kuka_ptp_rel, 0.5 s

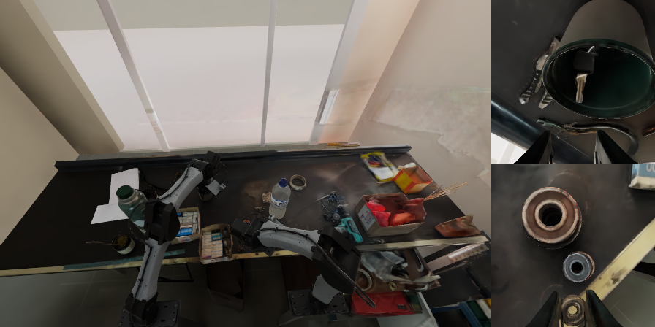R joints 54 94 60 -61 27 98, 212 -151 83, 31 -34 -89, -69 -72 4, 17. L joints -25 140 131 -64 -24 103, 521 145 112, 43 25 -87, -78 59 -22, 29. Camera -91 -37 907, 67 -4 -74, -7 -100 0

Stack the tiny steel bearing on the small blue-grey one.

R: PTP_REL {A1 0.44, A2 1.85, A3 -1.15, A4 0.84, A5 -0.24, A6 1.64}
R: GRIP(2.4)
L: GRIP(29.8)
